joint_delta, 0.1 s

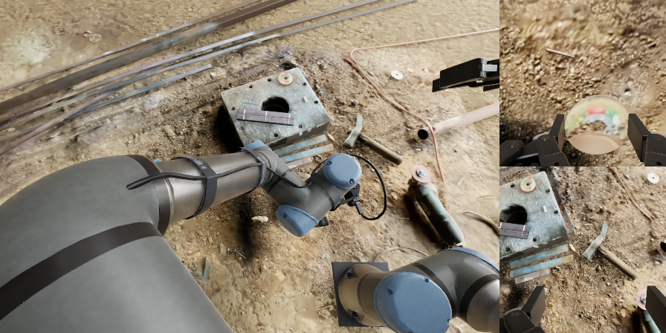R joints -72 -54 -113 -77 82 14, 375 -355 478, 46 1 -89, 3 -100 1, 88. L joints -137 -112 -118 -42 87 29, 233 -167 64, -6 -1 -100, -97 -22 6, 58. Camera 76 25 813, 38 0 -92, 1 -100 0

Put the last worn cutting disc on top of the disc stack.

L505525515459501505490
